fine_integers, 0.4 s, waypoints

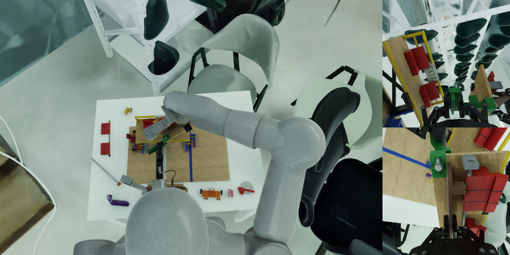R 465 -37 292, 23 -5 -97, 87 45 18, 4. L 410 71 210, 99 -3 10, -10 -18 98, 14. Camera 18 -35 1278, 40 -2 -92, -7 -100 -1
46530,-3682,29225,15312,24741,1131,397,41028,7118,21005,12750,10284,13671,1357

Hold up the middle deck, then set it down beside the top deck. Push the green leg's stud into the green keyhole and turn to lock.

46488,-3625,29201,15299,24732,1130,0,41512,7282,21252,13827,8674,12072,0
